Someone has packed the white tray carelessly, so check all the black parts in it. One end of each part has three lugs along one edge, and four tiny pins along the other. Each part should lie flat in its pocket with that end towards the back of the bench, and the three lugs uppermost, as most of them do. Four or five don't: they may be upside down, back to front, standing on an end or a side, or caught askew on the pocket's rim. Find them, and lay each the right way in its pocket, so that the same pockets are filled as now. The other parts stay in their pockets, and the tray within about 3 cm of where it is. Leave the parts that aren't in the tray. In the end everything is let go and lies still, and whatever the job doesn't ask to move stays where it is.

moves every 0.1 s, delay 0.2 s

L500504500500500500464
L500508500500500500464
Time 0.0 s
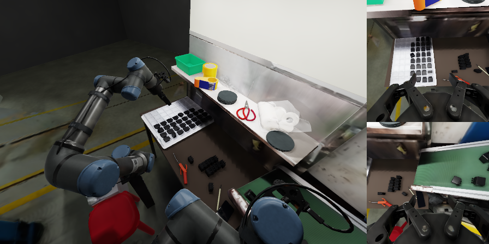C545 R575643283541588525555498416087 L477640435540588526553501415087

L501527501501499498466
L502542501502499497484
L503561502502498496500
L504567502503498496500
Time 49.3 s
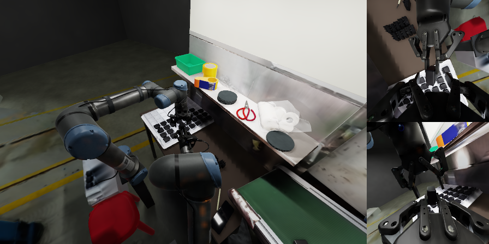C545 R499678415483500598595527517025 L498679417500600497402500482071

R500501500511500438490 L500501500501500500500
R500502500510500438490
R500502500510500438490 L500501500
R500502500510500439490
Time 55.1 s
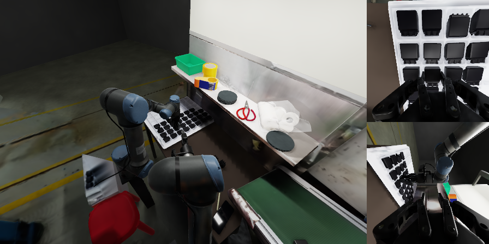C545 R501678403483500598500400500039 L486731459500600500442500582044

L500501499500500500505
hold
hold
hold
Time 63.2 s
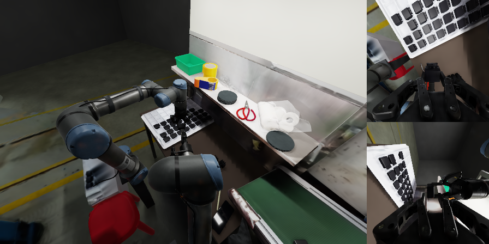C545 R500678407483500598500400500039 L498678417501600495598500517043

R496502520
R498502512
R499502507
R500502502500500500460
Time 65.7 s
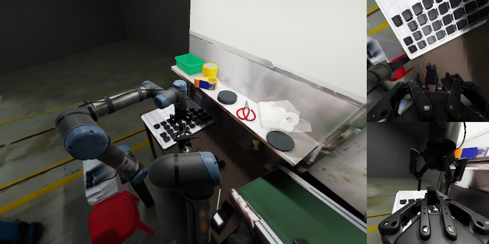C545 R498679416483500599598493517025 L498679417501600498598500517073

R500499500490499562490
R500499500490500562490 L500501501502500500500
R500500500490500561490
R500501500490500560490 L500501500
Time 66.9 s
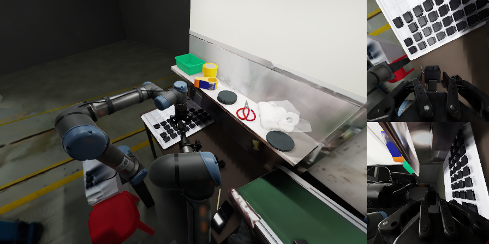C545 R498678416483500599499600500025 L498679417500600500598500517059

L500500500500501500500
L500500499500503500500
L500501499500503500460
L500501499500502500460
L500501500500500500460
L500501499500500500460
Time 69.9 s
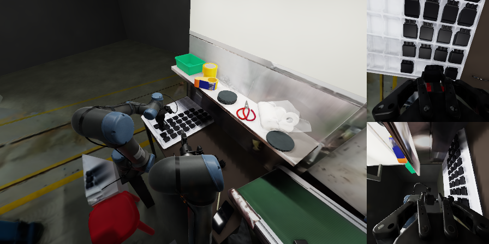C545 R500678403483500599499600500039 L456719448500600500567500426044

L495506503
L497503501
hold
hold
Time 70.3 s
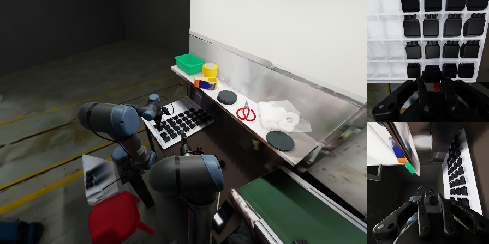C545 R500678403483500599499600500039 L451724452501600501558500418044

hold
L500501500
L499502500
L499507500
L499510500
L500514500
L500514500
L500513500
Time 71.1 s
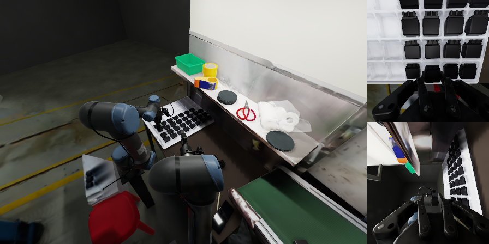C545 R500678403483500599499600500039 L451727452501600501558500418044

L500509500
L500505500
L500502500
L500501500500500500514
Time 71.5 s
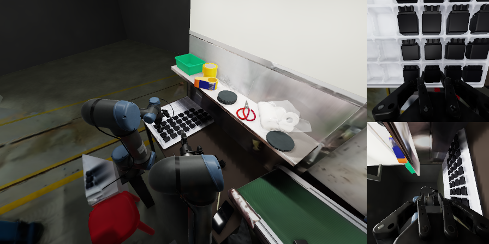C545 R500678403483500599499600500039 L451731452501600501558500418044

L500500500500500500506
L500500500500500500506
hold
hold
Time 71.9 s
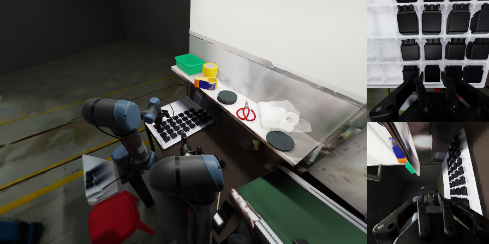C545 R500678403483500599499600500039 L451731452501600501558500418050

hold
L500495500
L500491500
L501484501
L502481501501500499500
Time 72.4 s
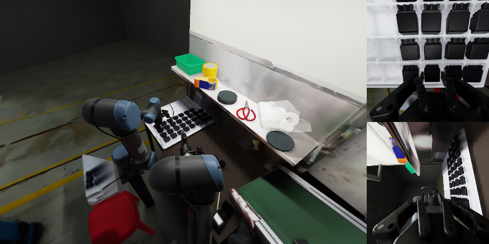C545 R500678403483500599499600500039 L451731452500600500558500418049

L507468501504500495538
L512459500506500491538
L517444501509501488536
L519437501510501486522
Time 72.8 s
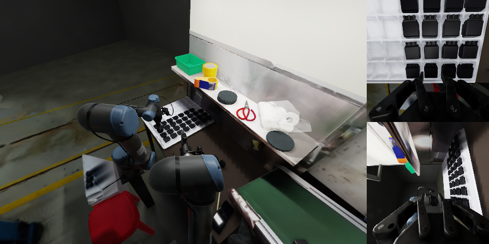C545 R500678403483500599499600500039 L452722452504600502558500418058

L517442501509500488509
L514454500507500490500
L508475500504500495500
L503487501502500497500
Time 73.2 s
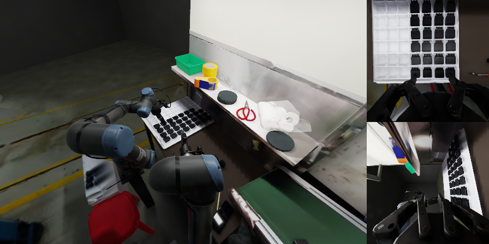C545 R500678403483500599499600500039 L458702452519597513557500418087

L500497501
L500498501
hold
hold
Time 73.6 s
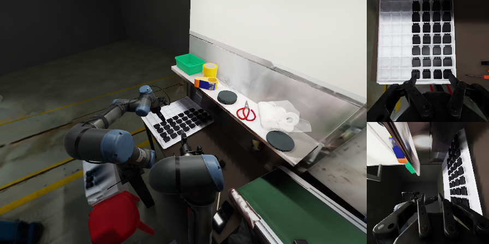C545 R500678403483500599499600500039 L460698452523596515557500418087

hold
hold
hold
hold
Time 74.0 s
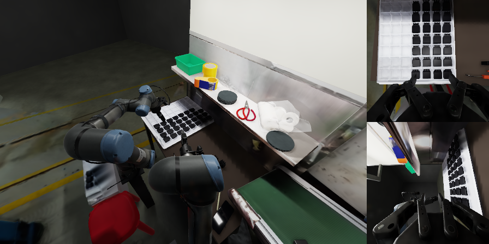C545 R500678403483500599499600500039 L460697452523596516557500418087

hold
hold
hold
hold
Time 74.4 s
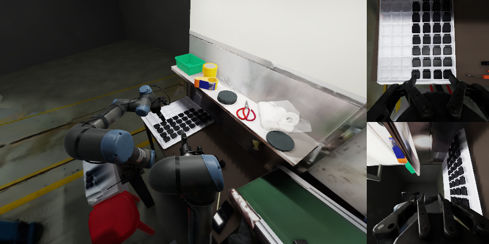C545 R500678403483500599499600500039 L460697452523596516557500418087

hold
hold
hold
hold
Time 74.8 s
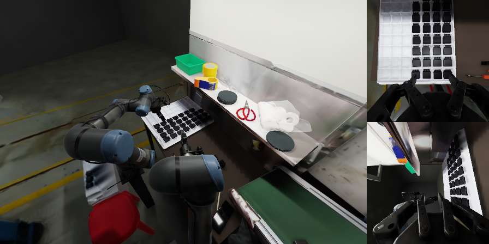C545 R500678403483500599499600500039 L460697452523596516557500418087

done
